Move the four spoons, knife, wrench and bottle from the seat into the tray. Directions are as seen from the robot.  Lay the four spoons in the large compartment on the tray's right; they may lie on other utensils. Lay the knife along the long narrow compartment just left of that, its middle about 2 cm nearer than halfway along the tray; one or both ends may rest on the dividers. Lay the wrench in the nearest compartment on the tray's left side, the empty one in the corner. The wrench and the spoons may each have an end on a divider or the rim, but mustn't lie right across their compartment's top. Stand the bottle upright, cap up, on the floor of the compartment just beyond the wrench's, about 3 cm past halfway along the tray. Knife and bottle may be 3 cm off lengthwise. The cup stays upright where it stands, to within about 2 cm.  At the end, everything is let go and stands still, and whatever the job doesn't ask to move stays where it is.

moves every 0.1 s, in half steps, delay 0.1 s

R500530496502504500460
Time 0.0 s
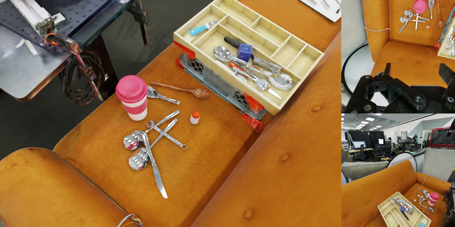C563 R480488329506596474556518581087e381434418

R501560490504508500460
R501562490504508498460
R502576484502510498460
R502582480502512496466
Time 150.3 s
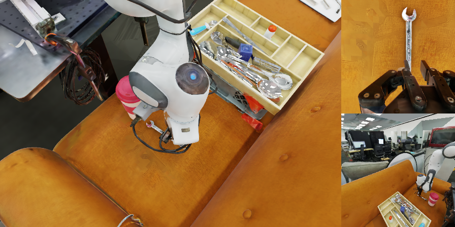C563 R498676317490599507559501580026e468508339

R497510490504494502500
R499508490504494502500
R499508492502494502500
R499508492502494502500
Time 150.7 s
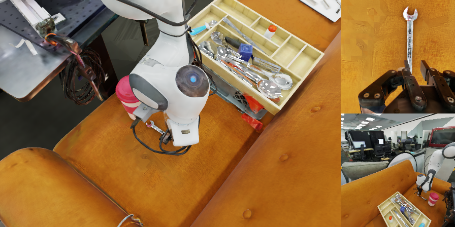C563 R498676317489599507559500581026e467509339

R498508496
R498506498
hold
hold
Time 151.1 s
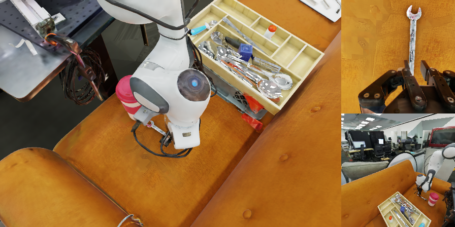C563 R497677316488599508557500582026e467510338

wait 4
R498506502
R496514504
R495520506
R496522504
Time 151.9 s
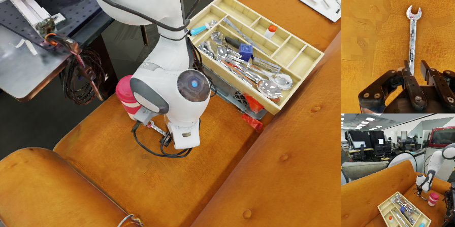C563 R497678316488599508557500582026e467511338

R498524502
R500522500
R502520498
R502516498
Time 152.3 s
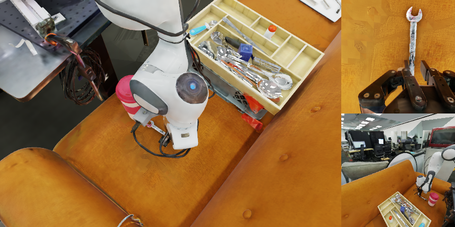C563 R496681317488599509557500582026e467514338

R502514498
R502512498
R502510498
R502510498
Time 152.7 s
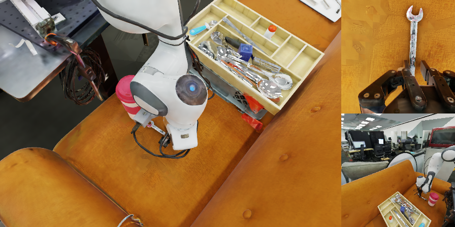C563 R496682317488599509557500582026e466515338

R502508498
R502506498
R502506498
R502504498
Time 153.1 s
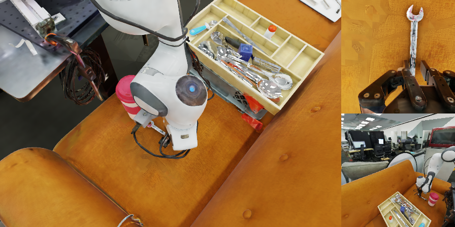C563 R496683317488599509557500582026e466516338

R502504498
hold
hold
hold
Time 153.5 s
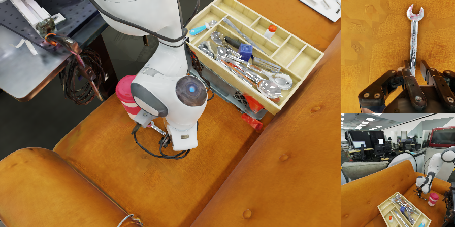C563 R496683317488599508557500582026e466516339

hold
hold
hold
hold
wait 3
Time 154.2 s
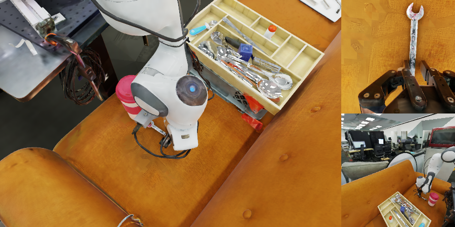C563 R497683317488599508557500582026e467516339

hold
hold
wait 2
R498498502500500500473
R498498502500500500473
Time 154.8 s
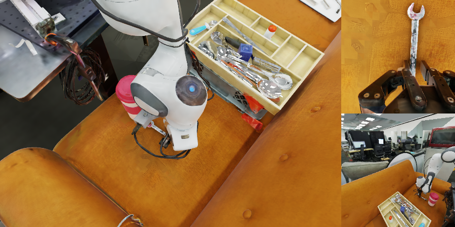C563 R496683317488599508556500583023e467516339

R498498502500500500477
R498498502500500500486
R498498502500500500489
R498498502500500500489
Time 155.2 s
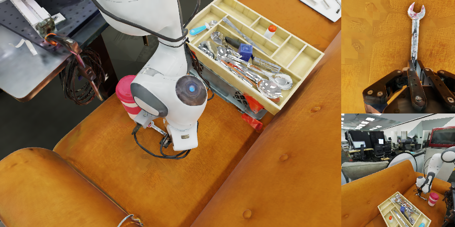C563 R496683317489599507556500583011e467515339

R498498502500500500489
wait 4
R504476498
R511454495
R519430490
R526410485
R528398485
R523392491
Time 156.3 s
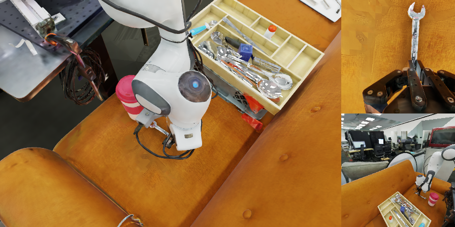C563 R501676313491599505556501583011e467510339

R517378496506500505490
R512364499506502505490
R508348503504502502490
R503336506
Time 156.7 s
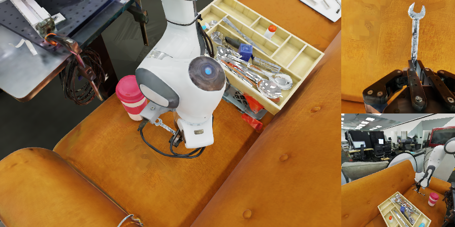C563 R506661310492600504557501582011e467497340

R506330521504504502490
R512330536504504502490
R525350565504506500490
R536368589502506500490
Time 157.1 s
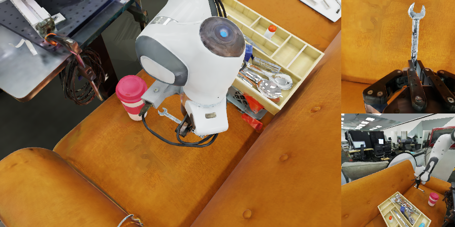C563 R511640311495600503557500582011e465480344

R527406586502506504490
R516438570501504506490
R505460549501504506490
R497472528501506506490
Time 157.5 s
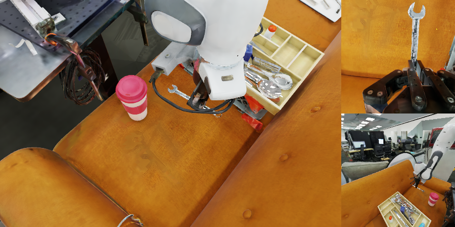C563 R517630323496600503558500582011e466470350

R494476517502506504490
R496476514502504504490
R500476514
R506474517
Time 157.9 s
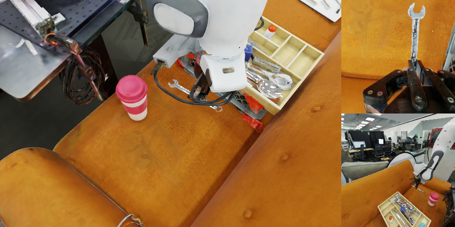C563 R517630325496600503558500581011e466469352

R504476515
R503476512
R497478508
R495480506
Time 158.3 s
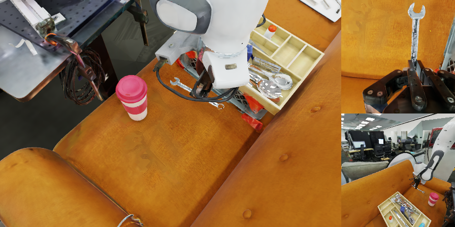C563 R518629326496600503558500581011e467469352

R496480504
R496480504
R496480504
R496484504
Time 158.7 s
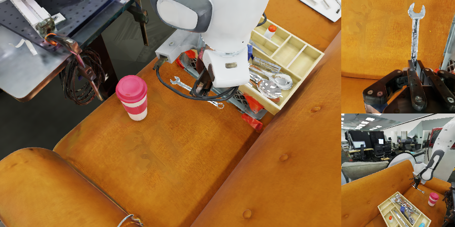C563 R518628327495600503559500581011e466468353

R498492502
R498498502
hold
R498506498
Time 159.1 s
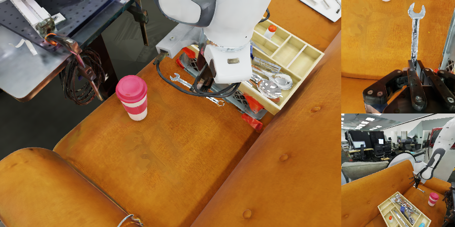C563 R518626327494600504559501580011e466466353

R500504498
R500504496
R502504498
R502504498
